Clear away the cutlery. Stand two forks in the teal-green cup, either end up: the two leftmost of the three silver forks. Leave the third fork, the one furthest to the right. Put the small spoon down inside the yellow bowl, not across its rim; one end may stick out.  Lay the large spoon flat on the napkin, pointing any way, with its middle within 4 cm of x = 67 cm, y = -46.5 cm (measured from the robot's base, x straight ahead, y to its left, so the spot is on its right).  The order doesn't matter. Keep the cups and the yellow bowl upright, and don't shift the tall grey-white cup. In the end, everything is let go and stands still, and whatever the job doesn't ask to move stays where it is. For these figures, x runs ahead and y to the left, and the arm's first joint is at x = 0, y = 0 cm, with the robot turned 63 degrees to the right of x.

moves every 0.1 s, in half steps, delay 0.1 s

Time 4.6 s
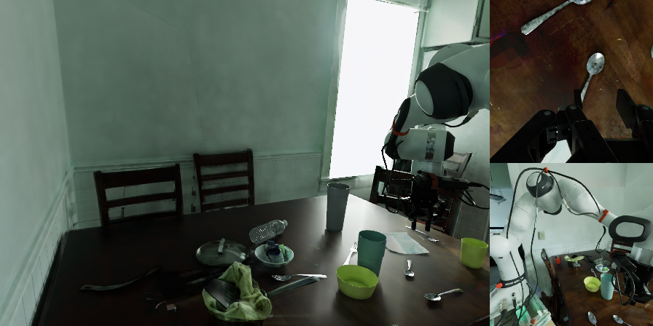C513 R648608476495598482402498521040e607493387

R522630558474554506500
R521614551478546507500
R515592543486532505500
R512578537492520503500
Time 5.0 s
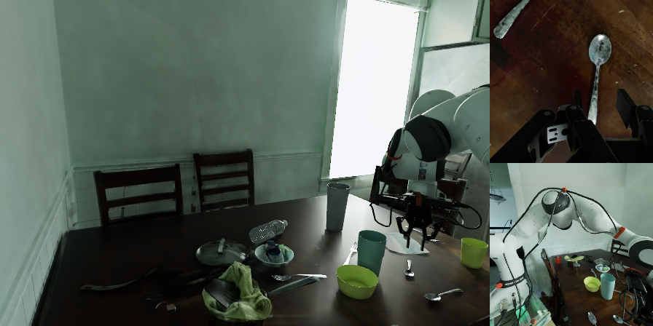C513 R651628482486595472410500544040e612513402

R508552527494514502500
R505532516496512502500
R503514510496510502500
R504502504498510502500
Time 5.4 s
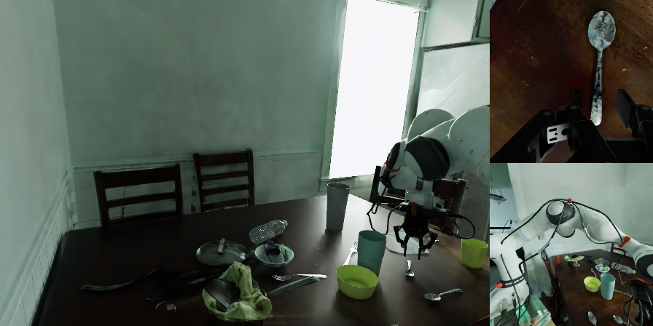C513 R651637486485594471412501547040e616523406

R504498502498510502500
R504498498498510504500
R506498496498510504500
R506500496498510504500
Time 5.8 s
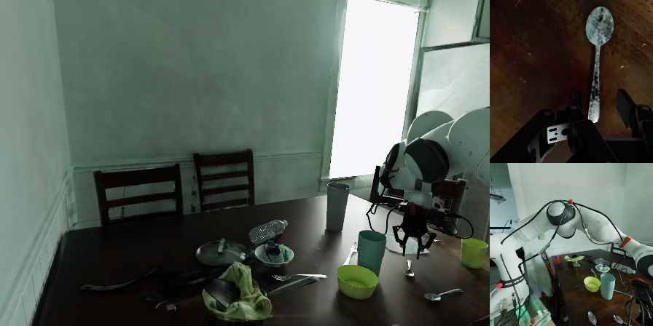C513 R651637487485594471412501547040e617524406

R506500496498510502500
R504498496498506502500
hold
R498496498
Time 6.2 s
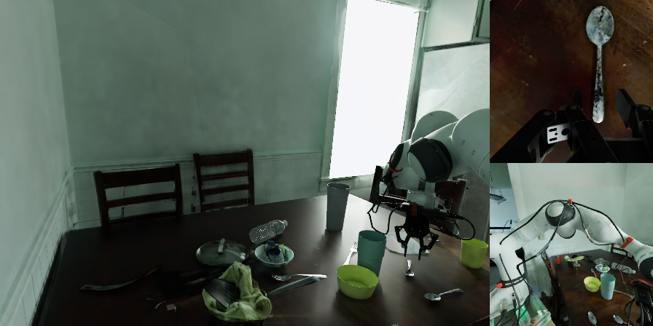C513 R652637487482594471414499551040e619524406

R498498498
hold
R500498496
R502498496
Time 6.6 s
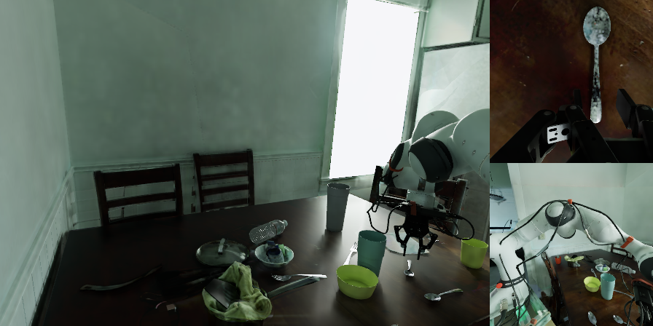C513 R652637487482594471414499551040e619525406

R502498496
hold
hold
hold
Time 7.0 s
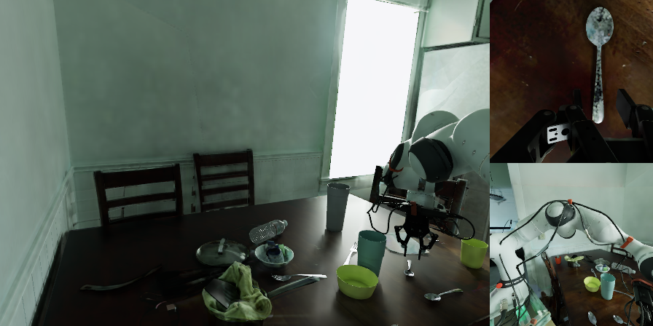C513 R652637487482594470414500550040e619525406

hold
R498504500
R498510502
R498514502
R498520502
R498526504
R500530504
R504530504
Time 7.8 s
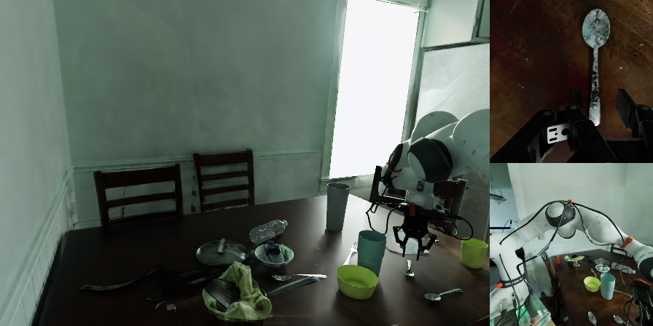C513 R651638486482594470414500550040e619525406

R506528506
R507526508
R507524510
R509524513
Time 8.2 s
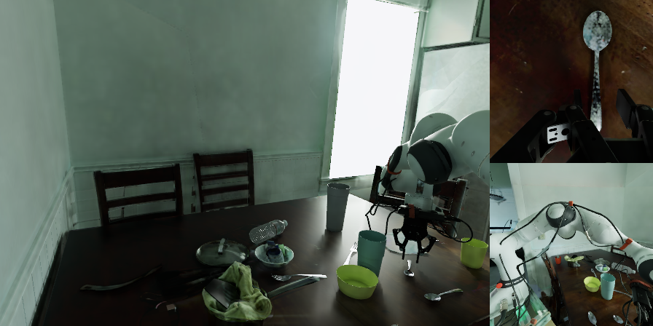C513 R650640485482593469414500550040e619526407

R509526515
R509526517
R509528519
R509528519
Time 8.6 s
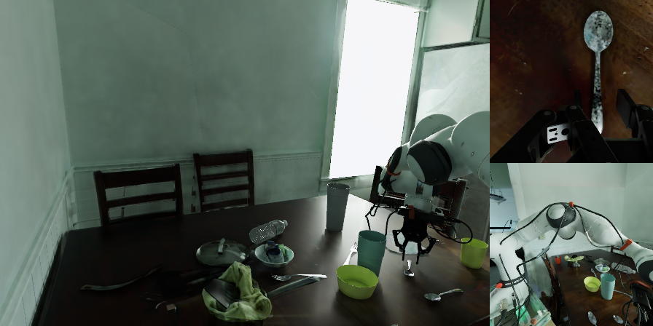C513 R650641485482593468414500550040e619526407

R511528519
R511528519
R511528521
R511526521
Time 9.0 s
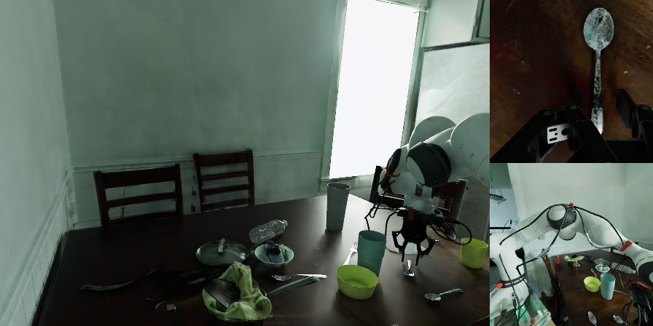C513 R650642485482593468413501550040e619527407

R511526521
R511528519
R509528519
R509528519
